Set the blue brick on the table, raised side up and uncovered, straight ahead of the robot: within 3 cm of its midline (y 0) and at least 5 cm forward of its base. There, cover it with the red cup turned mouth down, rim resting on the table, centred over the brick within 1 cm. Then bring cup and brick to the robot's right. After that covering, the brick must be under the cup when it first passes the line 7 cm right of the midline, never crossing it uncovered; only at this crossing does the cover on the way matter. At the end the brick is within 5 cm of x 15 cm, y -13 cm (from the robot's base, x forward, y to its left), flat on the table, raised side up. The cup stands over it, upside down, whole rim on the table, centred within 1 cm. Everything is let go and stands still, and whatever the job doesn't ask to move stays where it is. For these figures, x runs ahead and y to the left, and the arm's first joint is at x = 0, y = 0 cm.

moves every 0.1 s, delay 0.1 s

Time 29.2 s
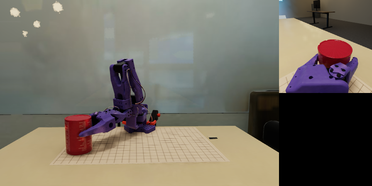C507 R462539367439516422579500438073

R508502496501496499490
R508503497501496499490
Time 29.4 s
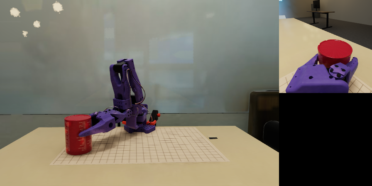C507 R462539367439516422579500439073

R504502498501498499521
R500501499501500499521
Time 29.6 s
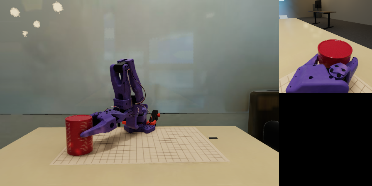C507 R463539366441516421580500440074

R500501500501500500518
R500501500500500500505
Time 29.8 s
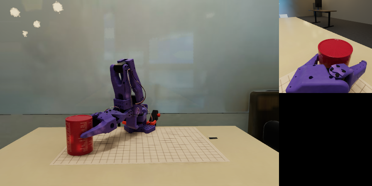C507 R463540366441517421580500440090

hold
hold
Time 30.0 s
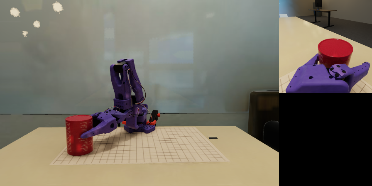C507 R463540366441517421580500440092

hold
R504499499501498499500
R507498498502497499500
R506491497503497499500
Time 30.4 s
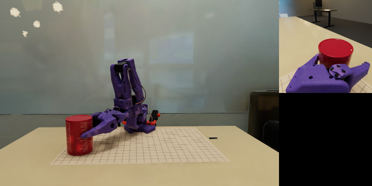C507 R463540366442518421581500441092

R504486498503498498500
R503480498502498499500
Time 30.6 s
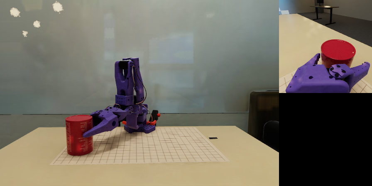C507 R464538366444522420582500442092

R503480499503499498500
R502475498501499499500
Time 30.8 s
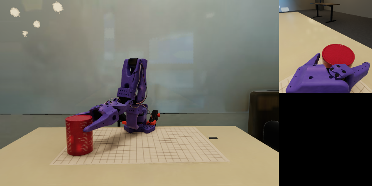C507 R465535366445526421582500443092

R501471497501499499500
R503471498504499497500
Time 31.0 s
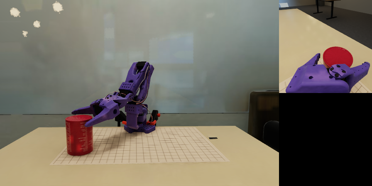C507 R466532366446531422582500443092

R504470500505499497500
R503476501504499498500
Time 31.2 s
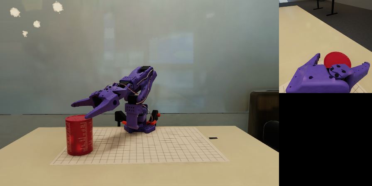C507 R466527366448537423583500444092

R503482501503499498500
R501492501502500498500
